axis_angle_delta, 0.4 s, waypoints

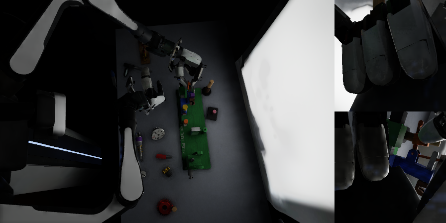R 336 264 100, 40 91 3, -41 15 90, 89, tips 28 131 70, 32 14 79, 22 72 5, 35 72 -11, 50 70 -24. L 494 220 87, -3 -99 -10, 100 -3 -3, 10, tips 38 -89 69, 36 -52 70, 19 -71 12, 34 -70 -2, 41 -78 -26. Camera 358 -130 866, 3 29 -96, 99 -11 0

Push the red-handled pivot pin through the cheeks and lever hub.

right gripper: 9.4; thumb: 0.0 -0.2 0.0; index: 0.0 0.2 0.0
left position: 0.0 0.2 0.3; rotation: 0.90 -0.44 0.02 2.9; gripper: 0.0; thumb: 0.0 0.0 0.0; index: 0.0 0.0 0.0
